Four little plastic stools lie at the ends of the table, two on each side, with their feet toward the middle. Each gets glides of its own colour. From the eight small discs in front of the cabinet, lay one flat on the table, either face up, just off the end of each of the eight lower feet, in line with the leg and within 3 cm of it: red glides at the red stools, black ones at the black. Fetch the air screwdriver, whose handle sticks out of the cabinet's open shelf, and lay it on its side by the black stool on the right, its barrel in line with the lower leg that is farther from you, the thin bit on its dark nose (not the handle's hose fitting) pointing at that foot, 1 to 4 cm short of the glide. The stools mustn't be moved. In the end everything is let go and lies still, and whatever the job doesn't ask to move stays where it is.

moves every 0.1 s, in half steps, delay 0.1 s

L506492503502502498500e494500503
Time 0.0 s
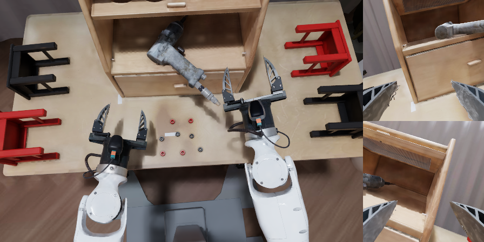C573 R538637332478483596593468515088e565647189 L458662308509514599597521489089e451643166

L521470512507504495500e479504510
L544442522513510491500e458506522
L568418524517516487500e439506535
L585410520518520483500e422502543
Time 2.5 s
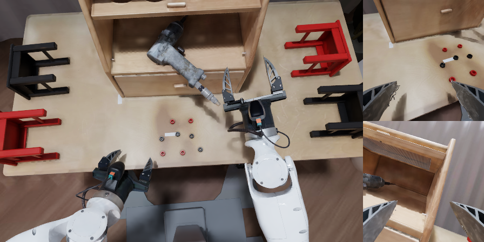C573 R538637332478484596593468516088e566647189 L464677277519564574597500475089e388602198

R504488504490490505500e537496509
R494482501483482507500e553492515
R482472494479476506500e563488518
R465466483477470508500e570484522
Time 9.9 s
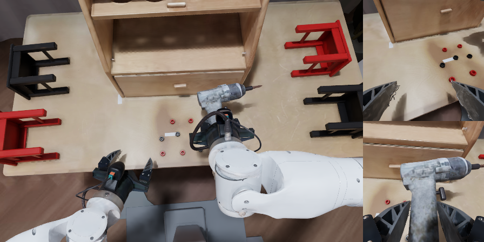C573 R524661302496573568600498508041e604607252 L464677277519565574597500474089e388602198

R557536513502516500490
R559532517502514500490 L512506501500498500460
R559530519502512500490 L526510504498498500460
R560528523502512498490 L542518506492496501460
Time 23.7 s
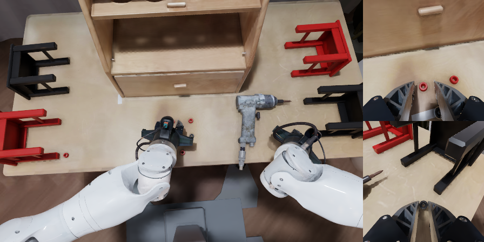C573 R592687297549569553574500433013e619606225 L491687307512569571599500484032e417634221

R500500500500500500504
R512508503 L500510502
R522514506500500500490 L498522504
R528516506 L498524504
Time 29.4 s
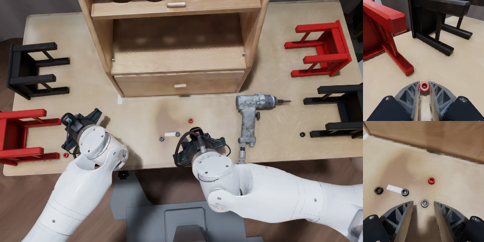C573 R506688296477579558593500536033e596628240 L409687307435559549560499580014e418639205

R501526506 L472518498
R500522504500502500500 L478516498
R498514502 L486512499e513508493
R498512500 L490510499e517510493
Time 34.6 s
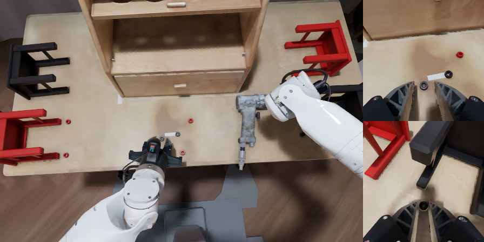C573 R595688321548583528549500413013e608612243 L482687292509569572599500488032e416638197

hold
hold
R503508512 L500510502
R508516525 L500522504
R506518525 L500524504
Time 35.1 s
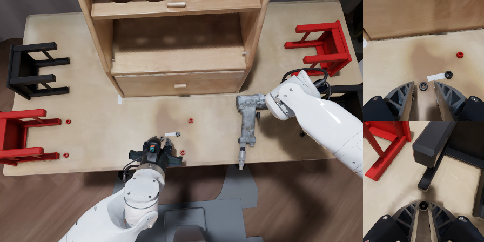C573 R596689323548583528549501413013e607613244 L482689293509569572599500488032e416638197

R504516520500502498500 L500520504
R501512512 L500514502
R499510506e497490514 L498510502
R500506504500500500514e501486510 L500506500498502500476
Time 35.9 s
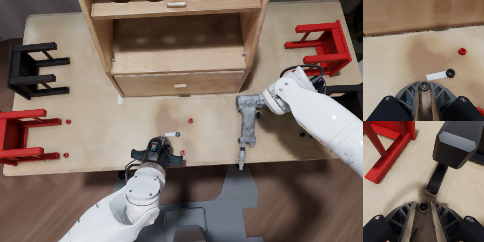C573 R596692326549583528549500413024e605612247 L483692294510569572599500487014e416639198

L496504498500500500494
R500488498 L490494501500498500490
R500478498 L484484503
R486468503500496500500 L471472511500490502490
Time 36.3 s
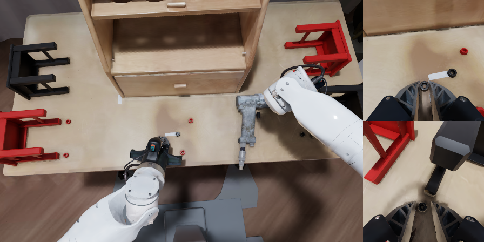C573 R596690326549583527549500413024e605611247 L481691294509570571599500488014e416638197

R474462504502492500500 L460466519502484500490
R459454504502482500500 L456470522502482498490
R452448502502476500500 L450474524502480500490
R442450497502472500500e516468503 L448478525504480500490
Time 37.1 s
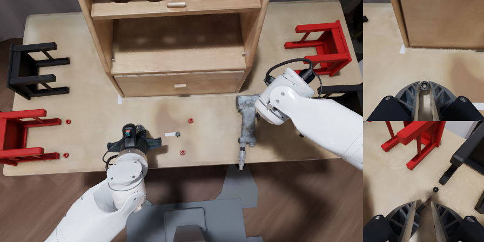C573 R577675324539582542573501432024e609605247 L461683302488569572599501515014e416638197

R432484476502470500500 L445486527502480500490
R432492476502470498500 L445488527504480500490
R430494476502470498500e497492510 L443490527504478500490
R424500475500468500509e495492512 L443494527502478500490
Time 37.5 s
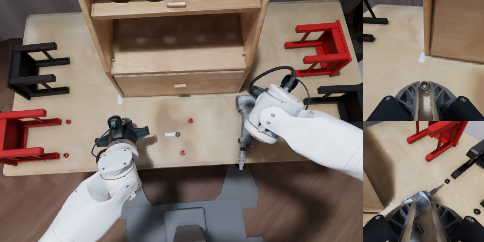C573 R564672319530581550585501448024e609604247 L450682307478568570596501529014e418639199

R426500479502468500509 L443494529502478500490
R426506479502468500506 L443496527502478500490
R426510479500468500500 L443498527504478500490
R426514479500468500500 L443500527504478500490
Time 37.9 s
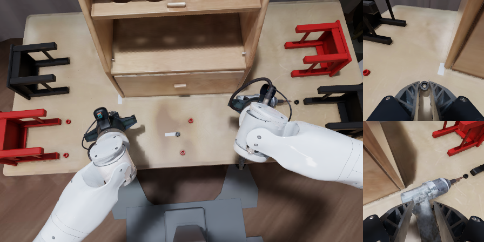C573 R550673316518580557595501468033e608605249 L438682312467567567590501543014e420640202

R427516481502468500500 L444500525502478500490
R427520481500468500500 L444500525502478500490
R429522482500466500500 L444502525502478500490
R429522486502466500500 L442502523502478500490
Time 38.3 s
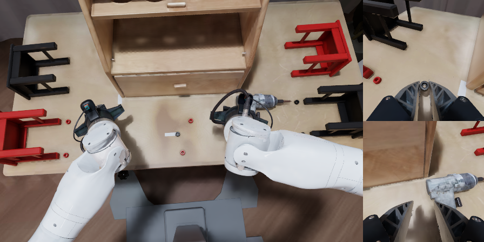C573 R535676313505579561600501491033e604607251 L427683316457566561582501557014e422641206

R431524484500466498500 L442502521502476500490
R431524486500466498500 L442502521502476500490
R433524490502468500500 L444502523502478500490
R437524490502470500500 L450504526502478500490
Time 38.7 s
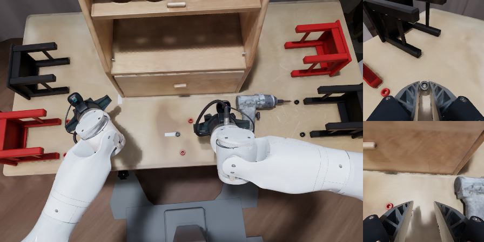C573 R521681310490579561599501515033e601610253 L416684321447566554572501569014e424642212

R447522491500472498500 L461506527502482500490
R460516496500478498500 L474504522502486500490
R468512499500490500500 L482504520502490500490
R472510500 L490506521502492500490
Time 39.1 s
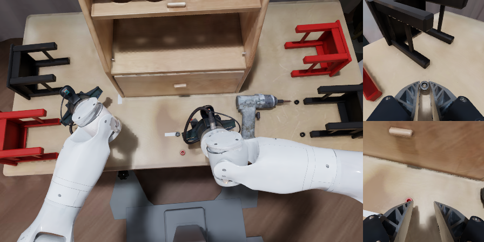C573 R512685309482579559595500530033e597611255 L410685325442565549565501576014e427642218

R476510498 L492506517502492500490e524504520
R482510498 L497504514502494500490e525504516
R488508499 L497502510
R490506499 L495500512500496500490
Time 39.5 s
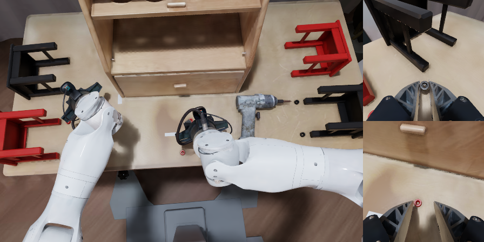C573 R508686309481579559595500530033e594613257 L408687327440565547562500579014e431642221

R490508499 L497502512
R488510499 L497502514502496500490
R488510499 L497504512
R492506499 L501500508
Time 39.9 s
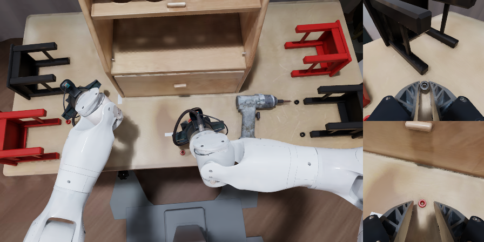C573 R506688308481579559595500530033e592615257 L407687330439565545560500580014e432641223

R498502500 L502498504
L502498504e510504501
L502498504
hold
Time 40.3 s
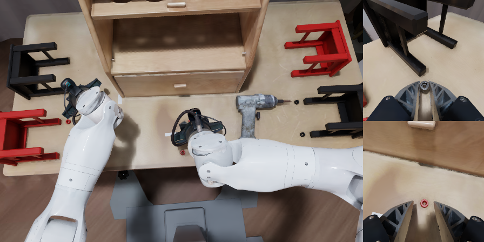C573 R506688308481579558595500530033e592615257 L408687330439564546560500580014e433642224

hold
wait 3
R500510502502498500500 L499506510
R501520506 L496514522
R502526504 L496514524
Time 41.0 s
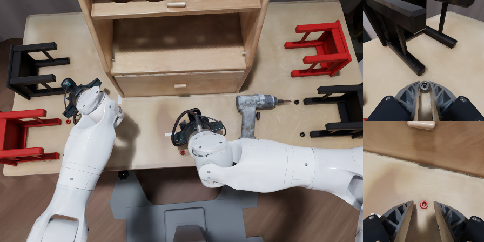C573 R506690309481578559595500531033e592615257 L407689332439564546560500580014e434641225

R500520504 L498514518
R498512502 L499512512
R498508502 L499510506
R498508500498498500476 L502504504500498500514
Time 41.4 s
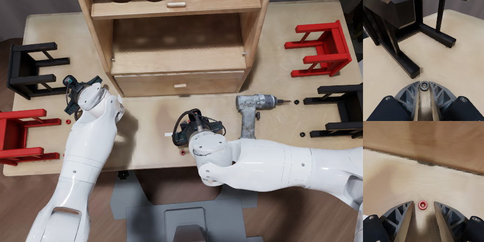C573 R506692310481578560595500531033e591616257 L407691334439564546560500580014e435640228

R500508498498498498476 L502500502500498500510
R506508499498500498485 L502500502500500500508
R506506499498502498495
R506506499
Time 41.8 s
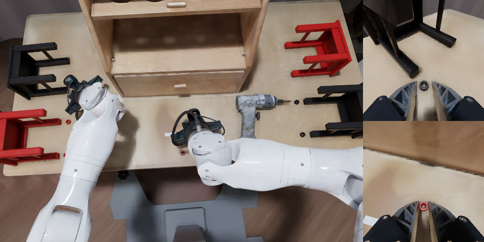C573 R505692310480578559595500532013e591616257 L407691335438564545559500581024e435640229

R506508499
R510492501498502498504 L500490500
R516478503 L500478500
R527460512500508500490 L501470486500506500500
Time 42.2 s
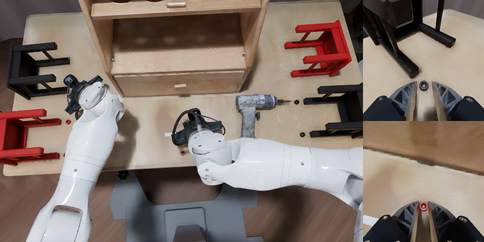C573 R507691310482579559595499530013e592615257 L407690335438564545559500580024e434641227

R534450521502512502490 L503472470500512498500
R544452526502514502504 L514472455496522498500
R550456527502514500500 L529468450496532498500
R554460527502516500500 L546476456496536498500
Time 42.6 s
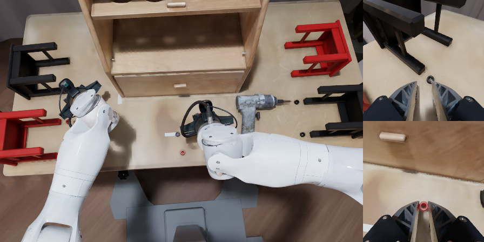C573 R516683314488579560598499521013e597611256 L410685327447567552571502570024e428642218

R554462527502516502500e528490482 L559488465496536498500
R556466527502516502500e528490480 L571494474496534498500
R558470523500516502500 L570498476494532497500
R558474521500518500500 L572498478494532497500
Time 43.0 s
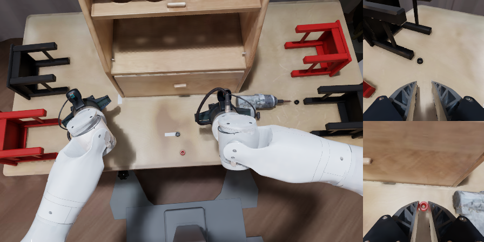C573 R528677319495579561600500509013e603608252 L423684321462570561586503551024e422641208

R560472523502518500500 L570498478496532498500
R560476521502518500500 L572498478496532498500
R564478522502520500500 L572498476496530500500
R564482520500520502500 L572496476496528500509
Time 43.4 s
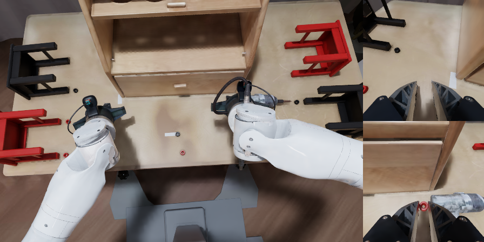C573 R541673323503579562600499495013e607605249 L437683316477572565595503531024e419640204

R566484520500520502500 L572496476494528497509
R568486520502520500500 L570494476494526497506
R566488520502520500500 L570494476496524498500
R568494520500522500500 L572496476496524498500
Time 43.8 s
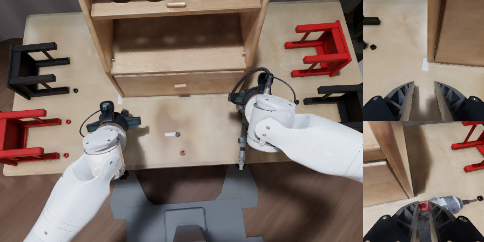C573 R555671326512579561598500482013e611602246 L451683312490575565599503513032e417639203

R568494520500524500500 L571494474496524498500e483488511
R568498522502524500500 L570494476498522498500e483486515
R568502526502524500500 L568492478498522500500
R566510528500524500500 L572496476498520500500
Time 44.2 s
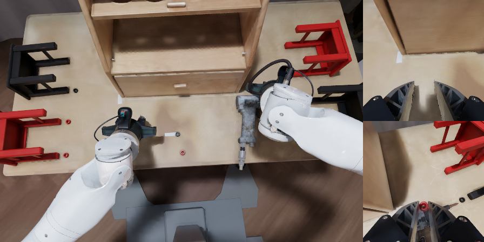C573 R568671330522578558594500465013e612600245 L465683306501577564600502497032e415638205

R561514532500524500500 L572496476498520498500
R553522535500524500500 L573502474496518498500e500498522
R549528538500526500500e478526516 L570502476498518498500e500496528
R539534540500524502500e470530521 L566504478498516500500
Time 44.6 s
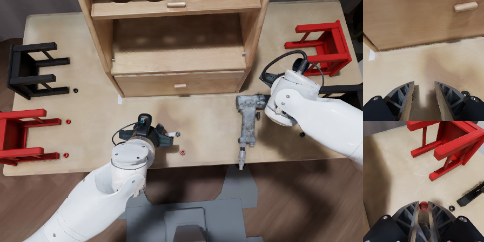C573 R580675337532578553586499450013e610602247 L479683302510578562599501484032e417638208

R529534537500522502500 L558506481498512500500
R519526530500516500500 L543504486500510498500
R514520523502514500500 L531506489e500496518
R512516521502512500500 L527506490e502496520
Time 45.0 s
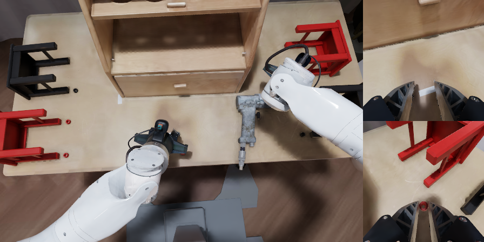C573 R585681343538578549579500439013e605607251 L489684298515578560597499477032e419639210

R506514519500510500500 L523506492
R505510516500508502500 L521506494
R503506512 L514504497
R503506512502504500500 L510504497
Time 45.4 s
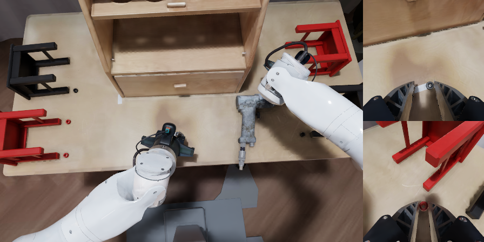C573 R587684345541579547576500435013e601609253 L493686297515579560597500477032e420639212

R499508512 L510506497e501498512
R499508512500502500500 L512508495e501498512
R503510512500504502500 L510508497
R499506510 L506504499
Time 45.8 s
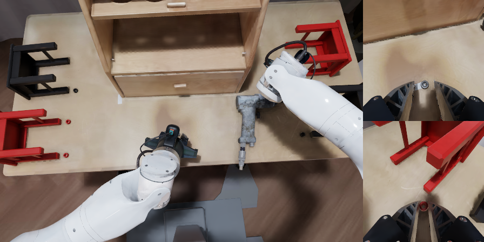C573 R587686347542578546574500433013e600609255 L495687296515579560597500477032e421639213

R500500504
R496498504
R496498504
R496498504
R496498504
hold
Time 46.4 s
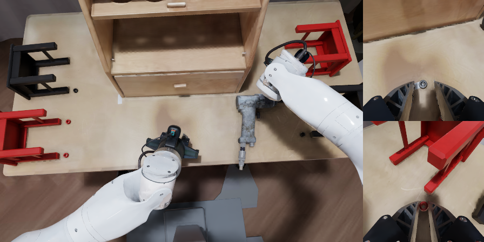C573 R587686347542579546574500432013e599610255 L495687296515579560597500477032e421639213

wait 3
R503510508 L500510502
R507522517 L498522504
R509524515 L498526502
R507522511 L498522502498500502500
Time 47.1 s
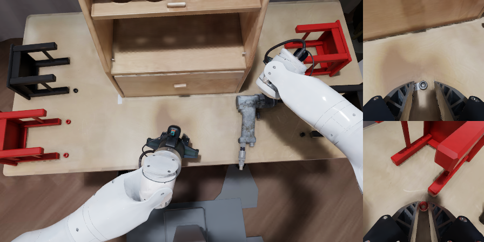C573 R587689350541579546574501432013e597611256 L495690297515578561597500477032e421640214

R505516507 L500516502
R504514502 L502510502
R502508500498500498514 L500506500500500500476
R500504498498500498512 L500506498500500500476
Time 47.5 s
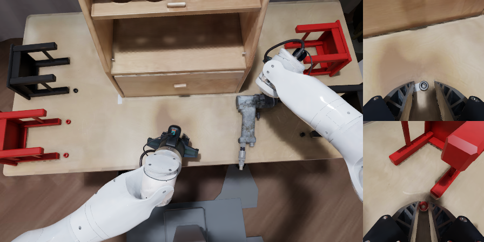C573 R588691352541579546574501432016e595612257 L495692297514578560597500477023e422640214

R502502498500500498508 L498504498498500502486
L498504496498502502494
L498504498498502500494
L498504498498500500494
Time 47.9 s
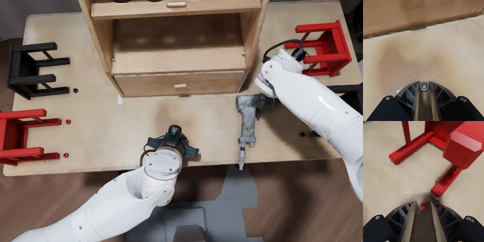C573 R588691352542578546574500432024e595612257 L495692297515579560597500477014e421640214

R502490498 L490492501
R500478498 L482480504
R491472487500494500500 L465470515
R482470478500488502500 L454466522502498500490
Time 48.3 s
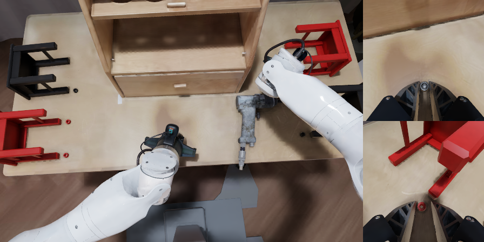C573 R588688350542578546575500433024e598610256 L492690298514580559597500477014e419638214

R473466463500476502500 L443468527
R466462457500466500500 L443472527502496500490
R460460452500462500500 L439476529
R458460452500462500500 L441478527500496502490e461464511
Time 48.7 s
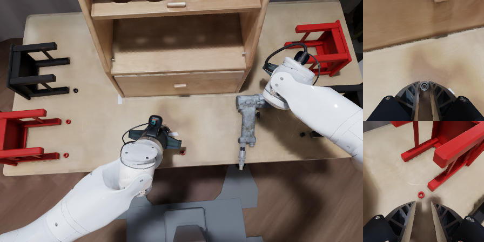C573 R582681343531579554586500450024e607605249 L480685303512579560598501479014e412633214

R456462454500464500500 L437480527e461462513
R452466454500466500500 L439482527502496502490
R448474453500466500500 L437486527
R446480453500468500500 L437486529500494502490
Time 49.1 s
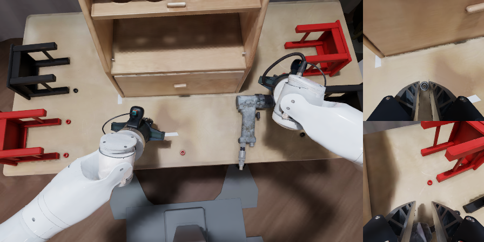C573 R575675335519578559595500470024e614600243 L469682307510580560598502481014e406628215

R444486451498470500500 L433488528500494504490
R442490451498470500500 L437490527500494502490e474466504
R444494451500470500500 L433492528500494502490e473466506
R444500451500472502500 L435492526500494504490
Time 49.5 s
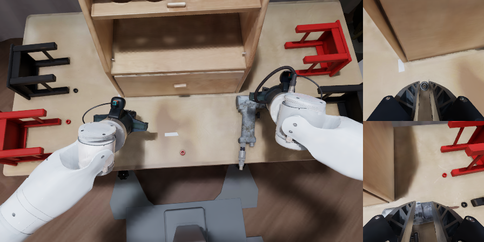C573 R562671325505578562600499493024e617597238 L455680313506580560599503486014e401621215

R444504449498474502509e508506483 L435494526500494504490
R444506449498474500509e503510486 L435492528500494502490
R442506451500476500506 L433494530500492504490
R444508453500478500500 L437496531500492504490
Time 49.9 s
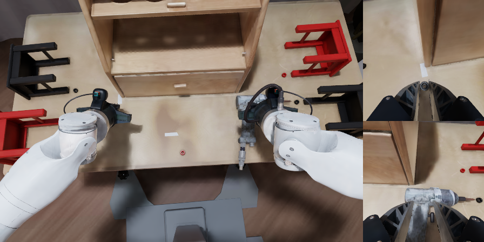C573 R551672315494578562599499511032e618598235 L442680318501581559599505490014e398617216

R442512451498478500500 L439496533500492502490
R440512451498478502500 L437496535500492504490e492478517
R440514451498480502500 L438496539500490504490e494480522
R442516453500482500500 L442498539498492504490
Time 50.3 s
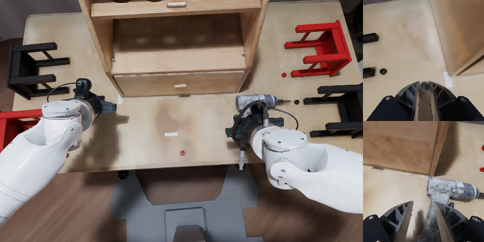C573 R540674306485578560597500525033e618600235 L430679325496581559600508496014e398615218

R440516454500482500500 L448498542498492504490
R440518452498484500500 L450496548500490504490
R442518455498484500500 L459496553500490502490
R440518456498484502500 L463494555498490504490
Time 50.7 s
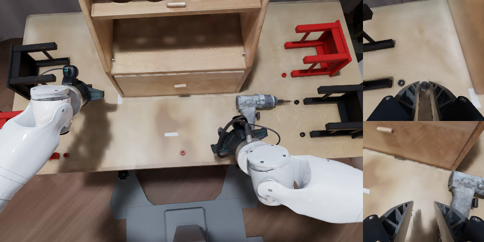C573 R529677298478578558593499537033e614605237 L420679334490581557599510502014e400614225

R439518458498488500500 L471494560498490504490e523490556
R439518460500488500500e469548509 L476494564500490504490e527486561
R437520460500488500500e467550505 L478496564500490504490
R441522463498492500500 L482500565498490504490
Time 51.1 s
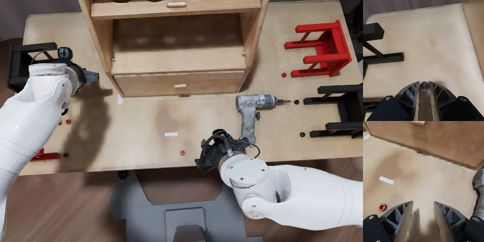C573 R517681290473578556590499545033e609613240 L415678347484581556599513509014e406613236

R443522467498494500500 L483508559498490504490
R452520474498494500500 L484512549498490504490
R464516479 L485512535498492504490
R473514486 L486512525500494502490e523484532
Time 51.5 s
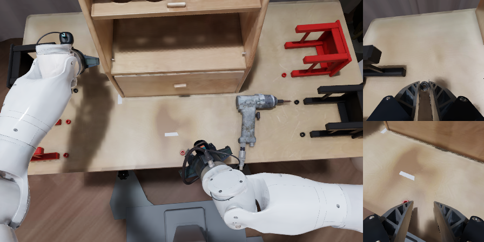C573 R507684285471579554588500548033e602620242 L412680357478582553598516515014e414612246

R475514488 L486516519500494502490e518484526
R479512490 L485514513
R485508491 L493512511498498502490
R491506493 L491508507
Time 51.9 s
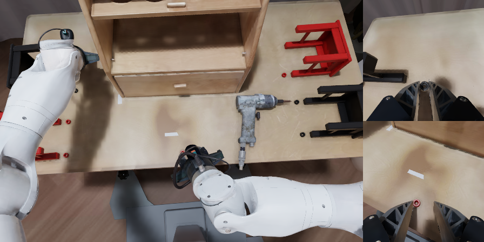C573 R502686283471579554588500548033e598624243 L409683360476582552597517518014e418610250

R490508495 L495506508
R490510495 L493508505500498500490
R488510495 L493510505
R490510495 L493510505
